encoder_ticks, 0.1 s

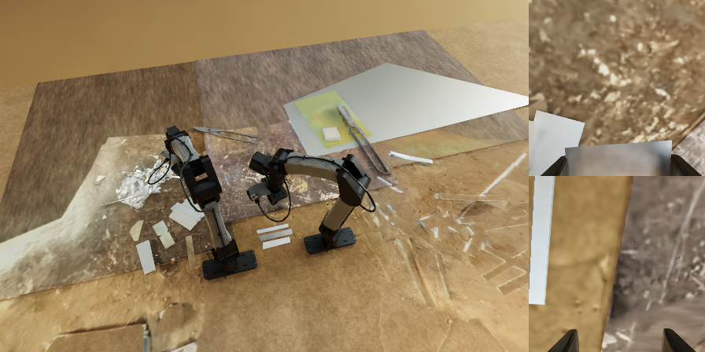R joints 47 83 64 -65 -1 -54, 177 -7 116, 6 9 -99, 98 19 7, 40. L joints 14 110 91 -63 0 -26, 385 298 104, 14 4 -99, 64 -76 6, 45. Camera -450 184 1130, 58 -15 -80, -24 -97 0
2579,2989,2772,1308,2033,1429,40,2210,3298,3085,1334,2046,1749,45

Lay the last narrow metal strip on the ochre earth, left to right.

2517,3063,2846,1276,2019,1271,40,2269,3366,3152,1325,2034,1821,41
